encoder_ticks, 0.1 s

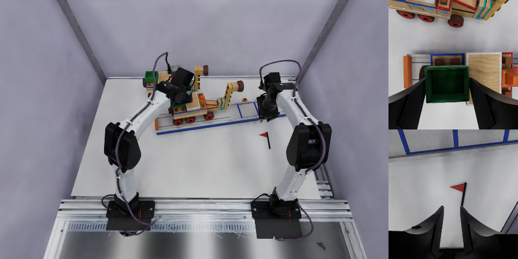R joints 4 105 90 -57 4 -1, 384 -291 120, 31 -5 -95, 5 -100 7, 26. L joints -31 111 104 -46 -27 -32, 445 109 193, 70 11 -71, 18 -98 2, 67. Camera -173 15 960, 51 2 -86, 1 -100 -2
2089,3245,3068,1395,2095,2040,26,1693,3309,3232,1521,1740,1683,67

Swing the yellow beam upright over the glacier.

2014,3362,3094,1305,2056,1994,26,1693,3309,3233,1521,1740,1683,67
